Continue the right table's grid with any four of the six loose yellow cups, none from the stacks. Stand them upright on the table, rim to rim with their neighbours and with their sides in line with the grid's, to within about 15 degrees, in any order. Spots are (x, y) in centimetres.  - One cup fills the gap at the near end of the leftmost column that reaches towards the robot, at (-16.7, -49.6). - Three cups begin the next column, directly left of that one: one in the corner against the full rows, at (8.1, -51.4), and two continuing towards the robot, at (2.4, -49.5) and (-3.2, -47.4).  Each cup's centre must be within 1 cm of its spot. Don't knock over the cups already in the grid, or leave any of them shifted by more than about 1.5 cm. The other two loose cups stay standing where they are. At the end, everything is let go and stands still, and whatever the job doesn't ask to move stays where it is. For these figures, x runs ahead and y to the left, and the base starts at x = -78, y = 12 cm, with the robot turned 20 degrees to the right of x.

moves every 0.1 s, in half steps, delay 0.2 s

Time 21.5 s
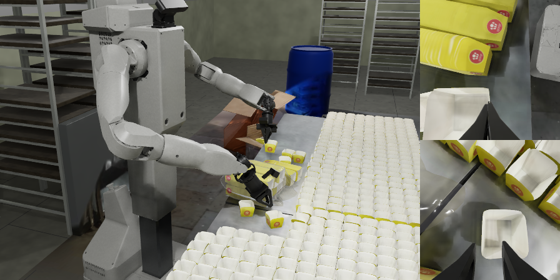C520 R562701616558581509528491404025e432622577 L572688754490582443405509531000e491618846 E500549

R509534504
R506520503
R506512499
R503508501500502500474
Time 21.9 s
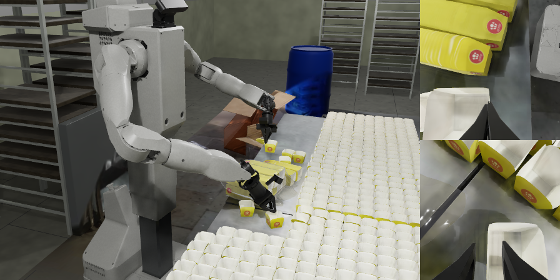C520 R563707616558581509528491404025e435625580 L572688754489582443405509531000e491618846 E500549

R502504503500500500474
R500502504501500502487
hold
hold
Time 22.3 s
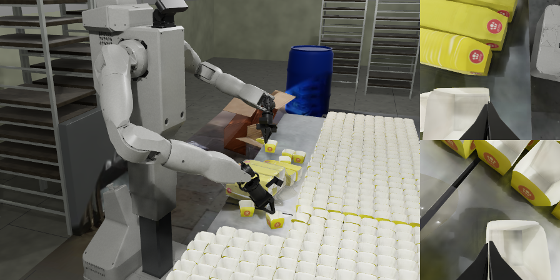C520 R563708615558581509527491404001e435625580 L572688754489582443405509531000e491618846 E500549

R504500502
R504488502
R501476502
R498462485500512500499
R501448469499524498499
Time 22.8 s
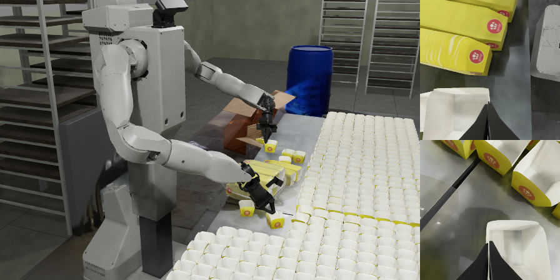C520 R563707617557582509526492404001e435625580 L572688754489582443405509531000e491618846 E500549

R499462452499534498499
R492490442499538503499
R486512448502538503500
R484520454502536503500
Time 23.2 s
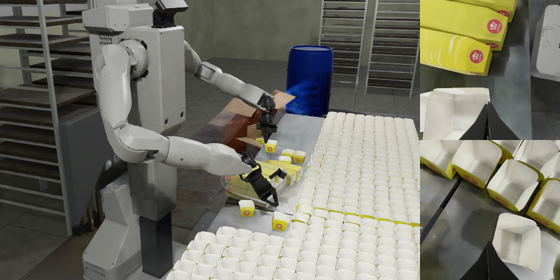C520 R566697608560580496506491401000e433626580 L572688754489582443405509531000e491618846 E500549

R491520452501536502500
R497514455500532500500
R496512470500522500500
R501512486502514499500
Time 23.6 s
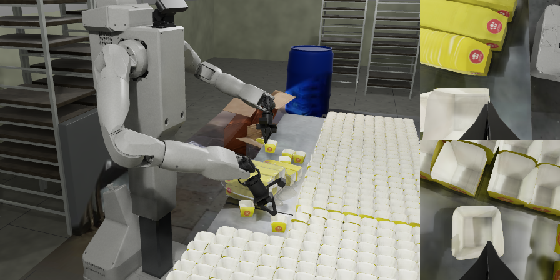C520 R562701597554582481481490402000e431630582 L572688754489582443405509531000e491618846 E500549

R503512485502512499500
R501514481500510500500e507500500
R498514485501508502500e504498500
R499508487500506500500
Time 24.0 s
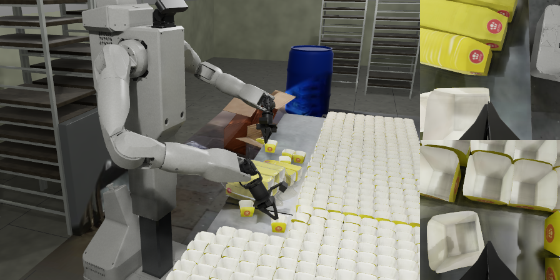C520 R562704593553582477472491404000e431632583 L572688754489582443405509531000e491618846 E500549

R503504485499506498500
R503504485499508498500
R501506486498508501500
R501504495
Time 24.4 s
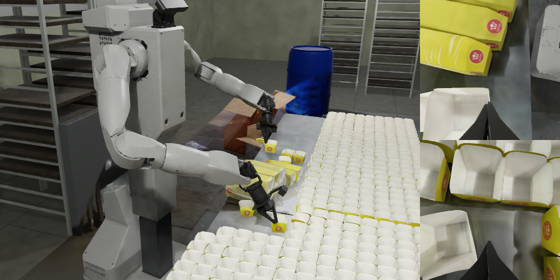C520 R562705590552581474468491406000e431632584 L572688754489582443405509531000e491618846 E500549

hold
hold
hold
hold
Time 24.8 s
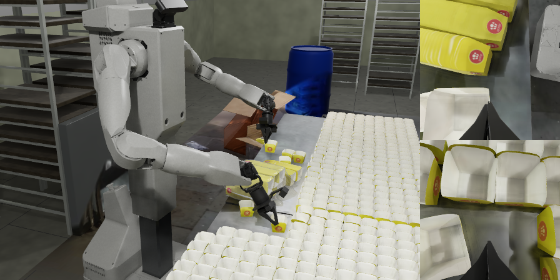C520 R563705590551582474467490406000e432632584 L572688754489582443405509531000e491618846 E500549

R500476504500496500500
R502452511502492499500
R502454531502486499527
R505464544499482498527
R500484547497480499521
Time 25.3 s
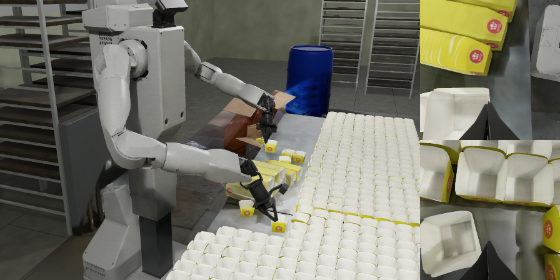C520 R564699596553582478473492404014e432631583 L572688754489582443405509531000e491618846 E500549

R496498549500482500500
R497502539500486500500
R496502521498492501500
R499500519498492501500
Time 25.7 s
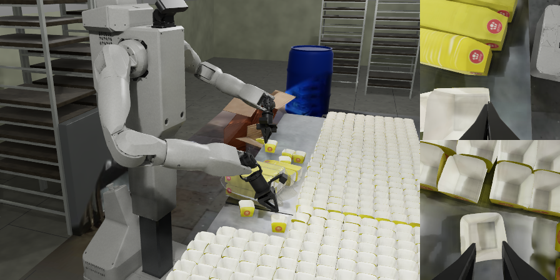C520 R564698603556581483482492402025e432630582 L572688754489582443405509531000e491618846 E500549

R500500521500492500500
R499502522500492500500
R499498519500492500500
R498498517500494500500e507486491
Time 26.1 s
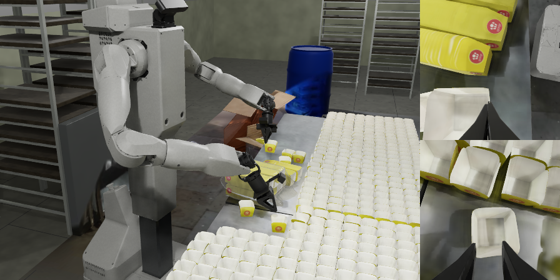C520 R563699606556581485486492401025e432630582 L572688754489582443405509531000e491618846 E500549

R500498516500494500500e508484490
R502494515500494500500
R504492507
R502494503
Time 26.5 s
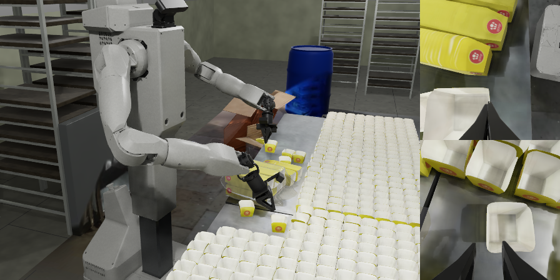C520 R562700610556582488490492401025e433629581 L572688754489582443405509531000e491618846 E500549

hold
hold
hold
hold
